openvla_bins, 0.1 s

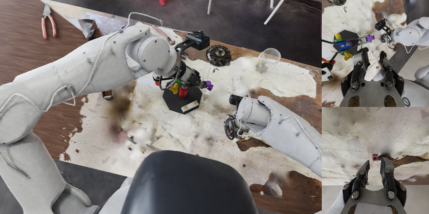R 304 102 846, 0 34 94, 97 22 -8, 30. L 122 -80 639, 65 22 73, 57 49 -66, 29. Camera 868, 0 -32 -95

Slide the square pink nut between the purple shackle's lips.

129 129 129 128 129 128 66 128 128 128 128 128 128 63
